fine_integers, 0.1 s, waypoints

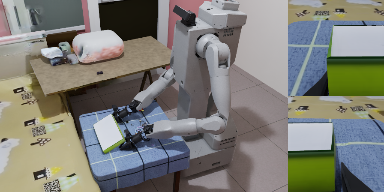R 630 -74 17, 92 -2 -40, -1 -100 1, 15. L 626 209 14, 91 -1 -41, -1 -100 0, 15. Camera 948 1490 1322, -29 -77 -56, -94 35 0
62981,-7359,1714,26157,-113,17156,1522,62600,20897,1369,26366,-137,17027,1550

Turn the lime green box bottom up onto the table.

60465,-6951,1714,27210,-195,15618,1586,60551,21131,1869,27242,-117,15570,1561
